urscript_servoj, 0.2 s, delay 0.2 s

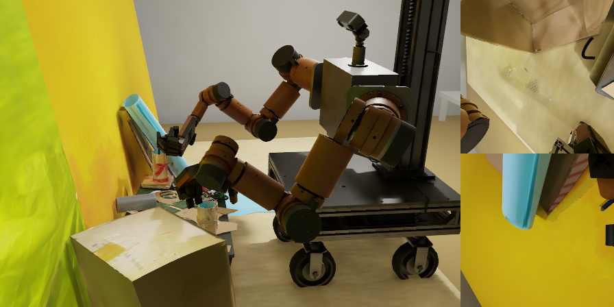R joints 135 -90 99 85 33 -80 37, 668 -380 214, 93 -37 5, -37 -93 -1, 12, tips -94 -82 141, -83 -95 138, -54 -105 136, -38 -90 42, -19 -109 35. L joints -116 -79 -112 97 -50 -93 -139, 447 224 184, -51 31 -80, 76 -27 -59, 151, tips -95 46 167, -181 205 114, -158 229 110, -37 91 42, -19 109 34. Camera 561 1713 911, -10 -93 -34, -99 10 0
servoj([2.3586, -1.5673, 1.7323, 1.4825, 0.5753, -1.4037, 0.6382]) # right
rq_move(235) # right
set_thumb([-0.094, -0.082, 0.141]) # right
set_index([-0.083, -0.095, 0.138]) # right
set_middle([-0.054, -0.105, 0.136]) # right
set_ring([-0.038, -0.090, 0.042]) # right
set_little([-0.019, -0.109, 0.035]) # right
servoj([-2.0171, -1.3811, -1.9582, 1.7008, -0.8795, -1.6310, -2.4322]) # left
rq_move(0) # left
set_thumb([-0.095, 0.046, 0.167]) # left
set_index([-0.181, 0.205, 0.114]) # left
set_middle([-0.158, 0.229, 0.110]) # left
set_ring([-0.037, 0.091, 0.042]) # left
set_little([-0.019, 0.109, 0.034]) # left

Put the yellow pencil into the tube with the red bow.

servoj([2.3537, -1.5700, 1.7287, 1.4750, 0.5679, -1.3961, 0.6312]) # right
rq_move(236) # right
set_middle([-0.055, -0.105, 0.136]) # right
set_ring([-0.037, -0.090, 0.042]) # right
rq_move(2) # left
set_thumb([-0.094, 0.047, 0.167]) # left
set_middle([-0.158, 0.229, 0.109]) # left
set_little([-0.019, 0.110, 0.034]) # left
